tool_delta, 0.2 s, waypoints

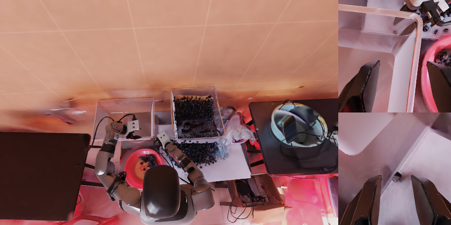R -59 1047 317, -48 62 62, 79 -1 62, 28. L -166 899 302, 63 77 9, 16 -1 -99, 46. Camera 1073, 0 90 43, 100 0 0

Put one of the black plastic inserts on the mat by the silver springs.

R491503517500499501492 L501500499500500501499
